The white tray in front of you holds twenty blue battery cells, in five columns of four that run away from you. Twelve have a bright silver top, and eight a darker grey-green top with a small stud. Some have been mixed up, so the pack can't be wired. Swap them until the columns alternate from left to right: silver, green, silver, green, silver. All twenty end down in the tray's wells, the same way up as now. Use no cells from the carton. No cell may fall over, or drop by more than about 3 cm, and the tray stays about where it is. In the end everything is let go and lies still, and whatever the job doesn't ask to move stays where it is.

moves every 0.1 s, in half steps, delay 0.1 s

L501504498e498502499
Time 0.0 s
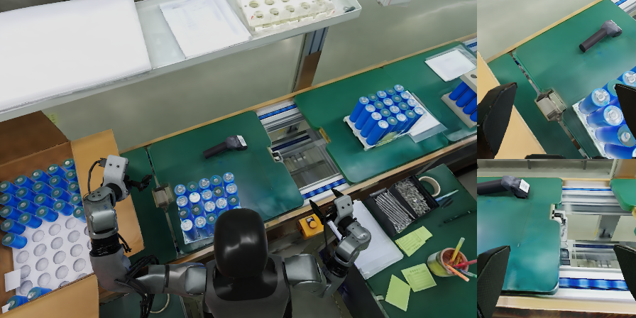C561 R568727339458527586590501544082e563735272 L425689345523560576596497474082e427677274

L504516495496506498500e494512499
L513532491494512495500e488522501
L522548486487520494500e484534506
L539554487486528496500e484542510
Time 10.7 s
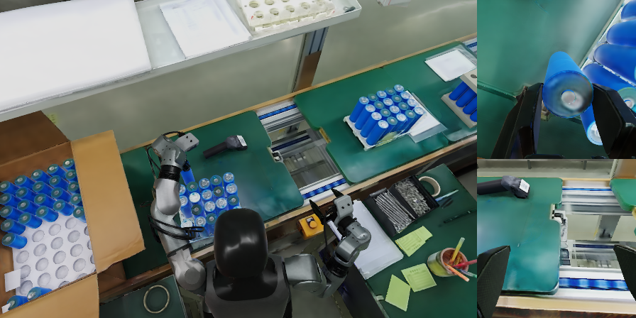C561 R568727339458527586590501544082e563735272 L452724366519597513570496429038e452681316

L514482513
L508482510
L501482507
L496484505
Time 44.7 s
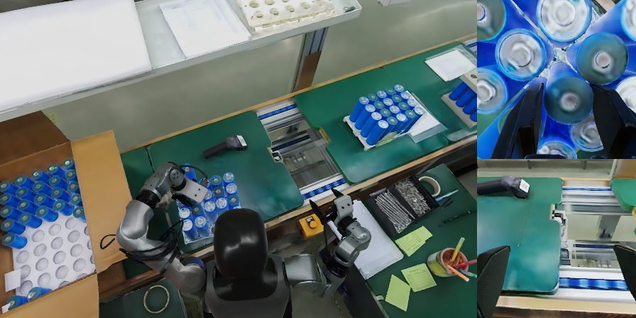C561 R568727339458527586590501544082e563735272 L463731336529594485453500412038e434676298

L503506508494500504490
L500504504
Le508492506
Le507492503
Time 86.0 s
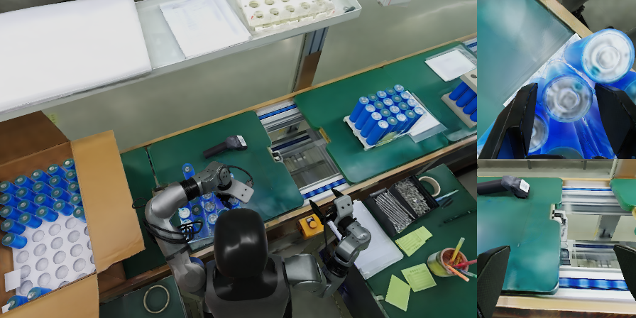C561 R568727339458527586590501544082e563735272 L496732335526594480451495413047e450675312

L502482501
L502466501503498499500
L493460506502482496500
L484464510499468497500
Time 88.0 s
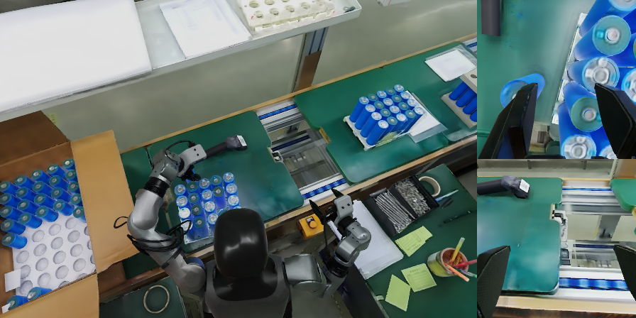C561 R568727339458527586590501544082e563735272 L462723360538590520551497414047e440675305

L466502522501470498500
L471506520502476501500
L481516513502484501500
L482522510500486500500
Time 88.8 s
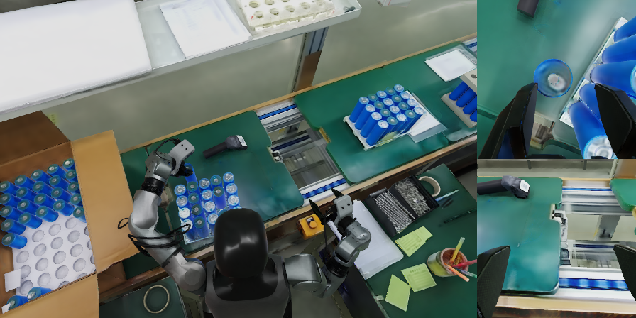C561 R568727339458527586590501544082e563735272 L454726365534589531571498430047e439679306

L491514505498492499500
L497512503
L500508500
L500506500
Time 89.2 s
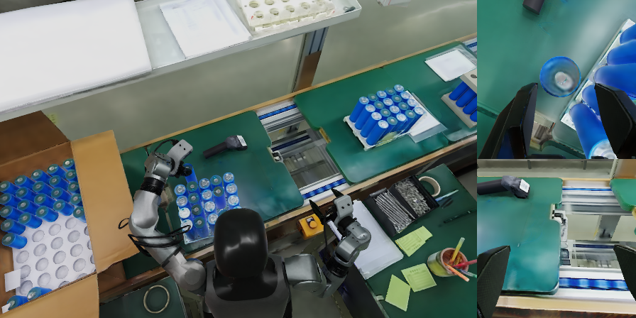C561 R568727339458527586590501544082e563735272 L452728366533589532574497433047e439680306

L500506500
L498506499
L499504497
L501502498
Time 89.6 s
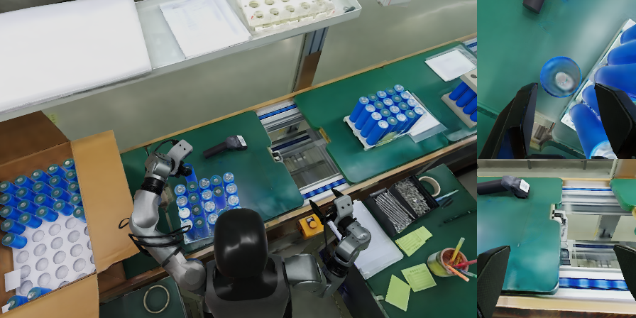C561 R568727339458527586590501544082e563735272 L452728366533589532574497433047e439680307

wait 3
L501516507
L502530514
L504532520
L509526519
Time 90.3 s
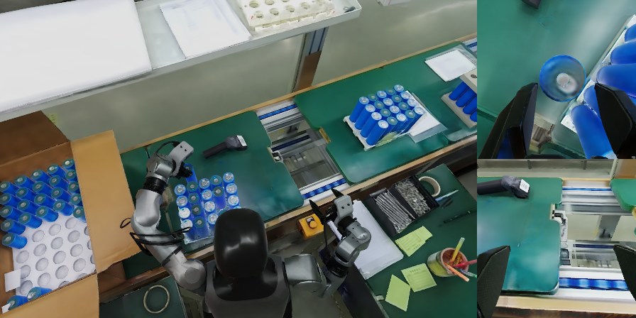C561 R568727339458527586590501544082e563735272 L453732367532590530574496433047e439682308

L505514513
L503506508
L502498505503500499475
L501498503502500501475
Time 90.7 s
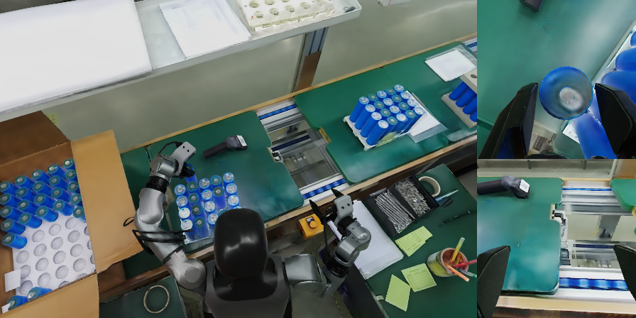C561 R568727339458527586590501544082e563735272 L454735368532589531574496433043e440684309

L501498503502500501485
L502498501502500501485
L502498501502500501485
L502480501
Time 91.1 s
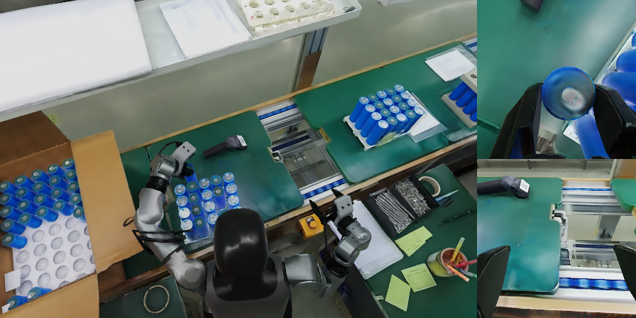C561 R568727339458527586590501544082e563735272 L454735369532589532574497433038e440683309

L499464502
L500424500
L501390503
L507372490
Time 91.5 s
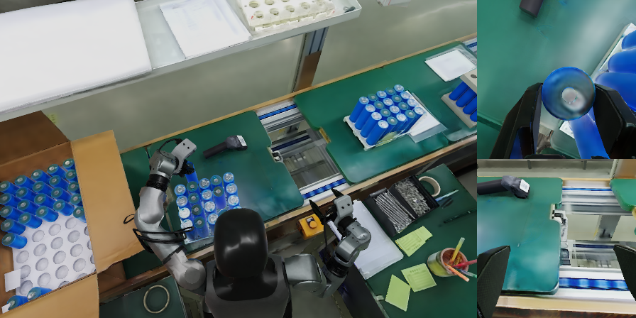C561 R568727339458527586590501544082e563735272 L455728368533589531574496433038e442680309

L512372479
L515376472
L515380472
L513406471500500500490
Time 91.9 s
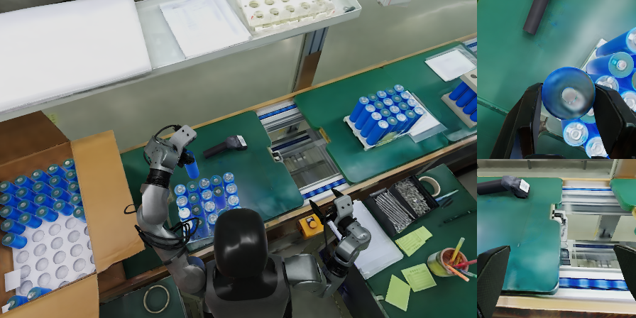C561 R568727339458527586590501544082e563735272 L459705365534589532573497432038e447670307

L511428470500502500490
L523462458499516502490
L536480448501528503490
L551496440499540502490
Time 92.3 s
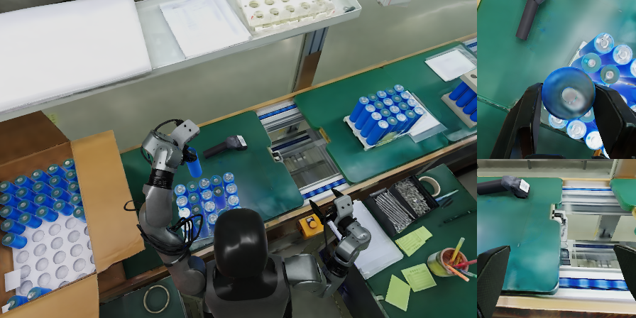C561 R568727339458527586590501544082e563735272 L463694359536589529569496427038e450664304

L558498440502544501490
L560498439502546501490
L560496439502548501490
L540496461502532501490
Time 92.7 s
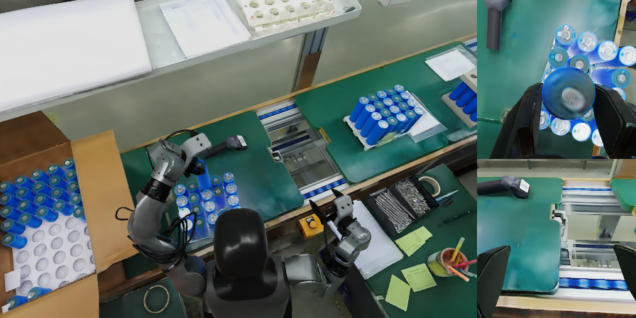C561 R568727339458527586590501544082e563735272 L473694349542589519549495413038e445662299

L535494465503528499490
L533492466503526499490
L536492464503528499490
L524494476503520499490
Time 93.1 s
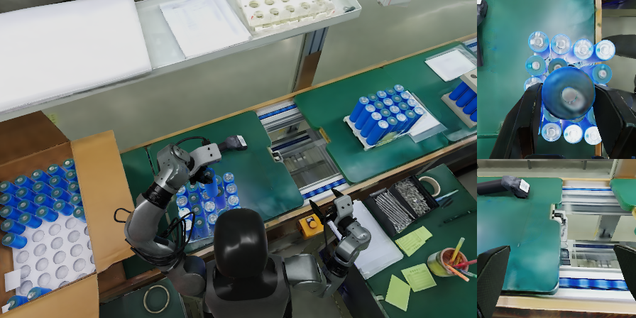C561 R568727339458527586590501544082e563735272 L479694342544589511533496406038e444662297

L520494480503516499490
L519492482503516499490
L519492482503514499490
L516492483503514499490
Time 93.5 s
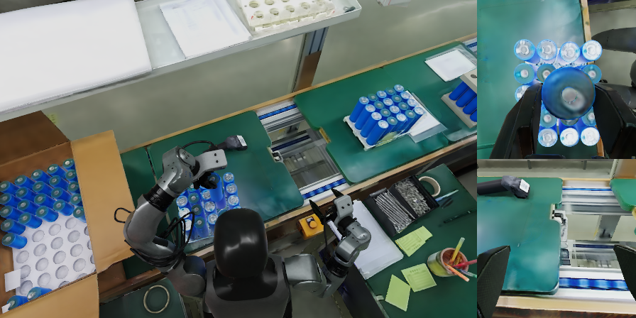C561 R568727339458527586590501544082e563735272 L482694338545589507523496403038e444662296

L515494487503512499490
L513494486503512497490
L513494486503510497490
L514494489503510499490
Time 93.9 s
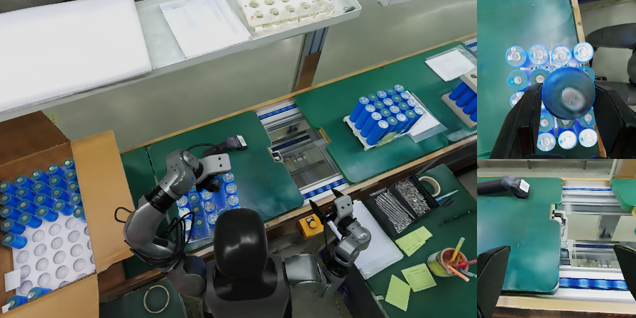C561 R568727339458527586590501544082e563735272 L485694336545589503516495401038e444661296

L509494495503506499490
L505494498
L503494499
L502494501
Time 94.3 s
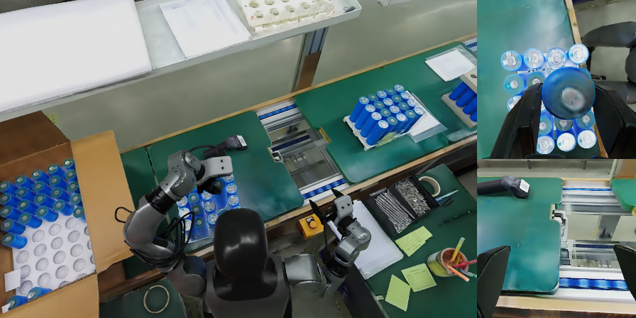C561 R568727339458527586590501544082e563735272 L486694334546589502513495401038e444661296

L502492501
L502492501
L499494502
hold
hold
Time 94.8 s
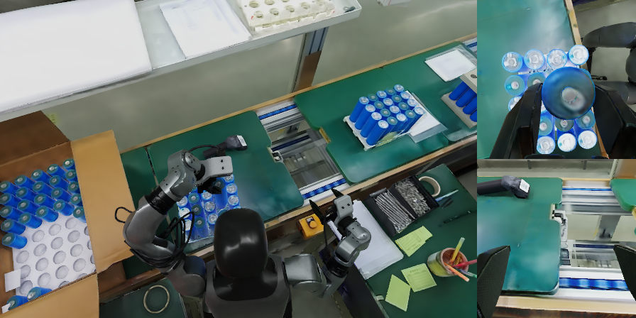C561 R568727339458527586590501544082e563735272 L486693334546589502513496401038e444661296

hold
L500506500501504503490
L500512500500506504490
L501520498500510504490
L498526499498512504490
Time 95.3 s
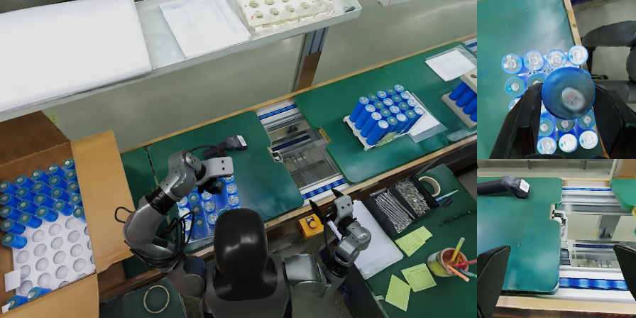C561 R568727339458527586590501544082e563735272 L487694334546589502510497401038e444661296

L497530501498514504490
L499530502499514502490
L499530502502514501490
L497530501502516501490
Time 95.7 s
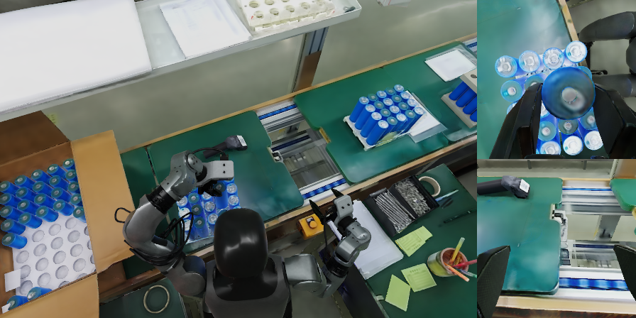C561 R568727339458527586590501544082e563735272 L487698334545589497502496400038e442663297

L498546499502524501490
L498562499502532501490
L498572495504540500490
L496574494507544499490
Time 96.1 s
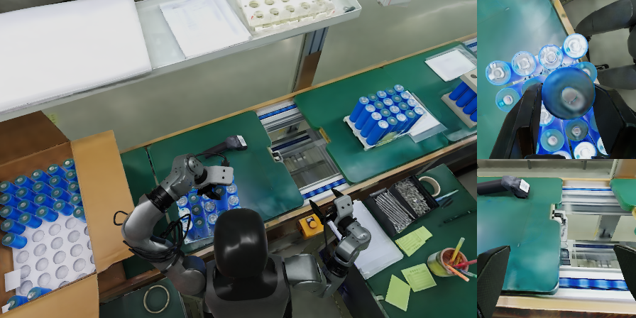C561 R568727339458527586590501544082e563735272 L486706333545589491487496401038e440667299

L495574491510544498490
L497568492512540499490
L499548493510530498490
L501540494507522499490
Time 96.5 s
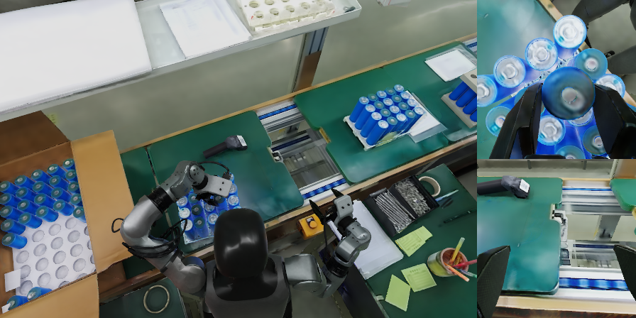C561 R568727339458527586590501544082e563735272 L485718332543589484464501407038e437673300

L502538496507516499490
L502536496505512498490
L500530496505510498490
L500524496503508497490
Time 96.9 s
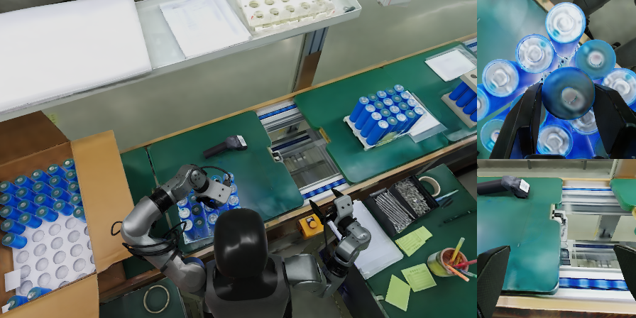C561 R568727339458527586590501544082e563735272 L485724332542589484456505410038e436676301

L501522494503508499490
L502522496501506498490
L502522496501506498490
L500522496501506498490
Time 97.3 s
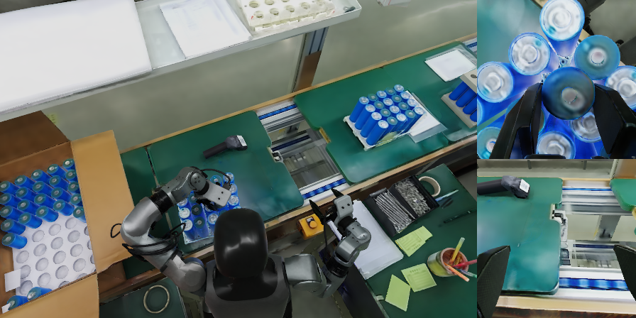C561 R568727339458527586590501544082e563735272 L485727332543589484453507412038e435678301

L502514496
L502508496
L502506496
L502506496
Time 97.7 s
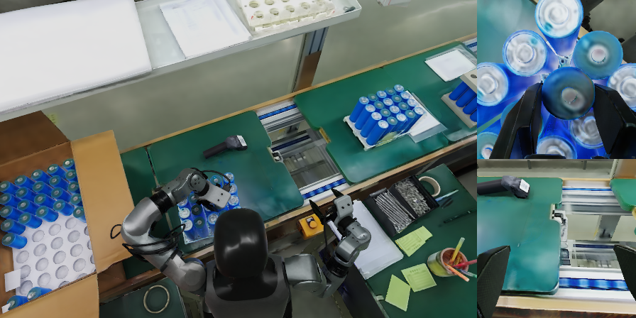C561 R568727339458527586590501544082e563735272 L485729332543589484451508413038e435678301

L502506496
L502504496
L502502496
hold
hold
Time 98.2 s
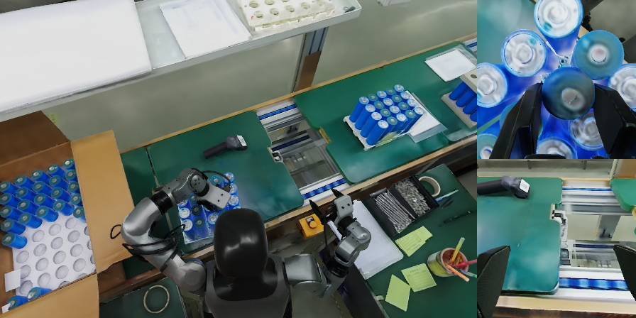C561 R568727339458527586590501544082e563735272 L485730331543589484451508413038e435679301

L501506498502500501490
L500512496503500499490
L500510496
L498506495
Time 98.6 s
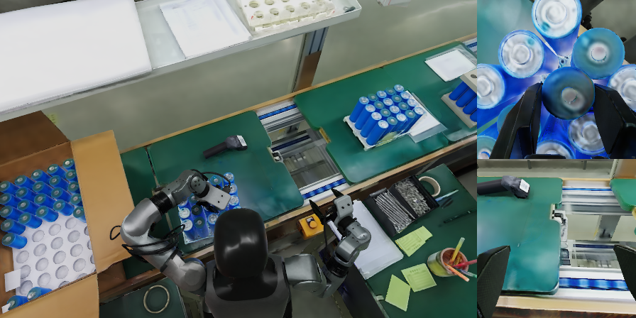C561 R568727339458527586590501544082e563735272 L485731331543589485451509413038e434679301

L496504494
L495504491
L495502491497502501490
L495502491494502504490
